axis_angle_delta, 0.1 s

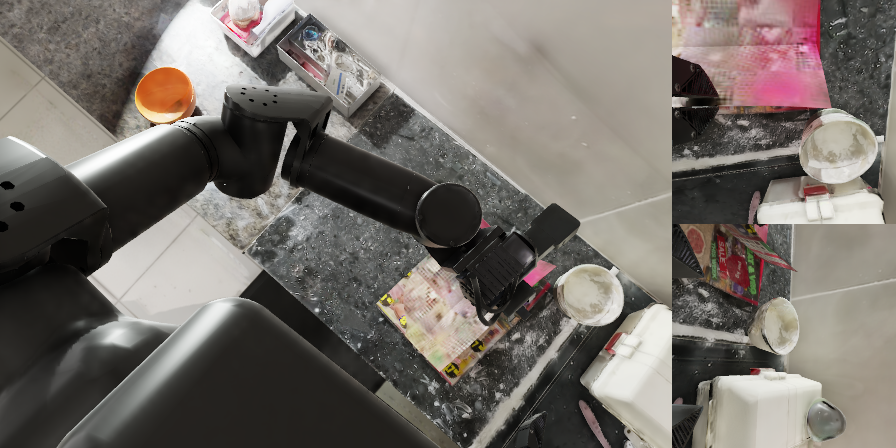R 271 -387 148, 82 14 -56, 14 -99 -4, 103. L 346 -193 128, 7 -40 -91, -12 -91 39, 8. Camera 163 26 903, 12 11 -99, 68 -73 0

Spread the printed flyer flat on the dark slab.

right position: 0.0 0.0 0.0; rotation: -0.85 -0.04 -0.52 0.1
left position: 2.1 2.2 2.5; rotation: -0.24 0.08 0.97 6.4; gripper: 0.0
